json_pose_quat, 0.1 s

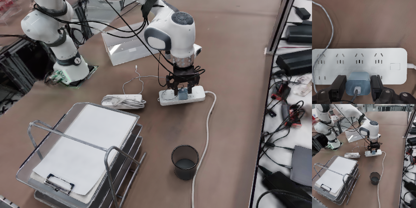R 645 7 59, -3 7 -100, 88 48 0, 42. Camera 877 -614 732, -35 57 -74, 90 41 -11
{"arm": {"position": [0.645, 0.007, 0.059], "rotation": [0.032, -0.508, -0.860, -0.021], "gripper": 0.042}}

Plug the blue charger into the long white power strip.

{"arm": {"gripper": 0.007}}
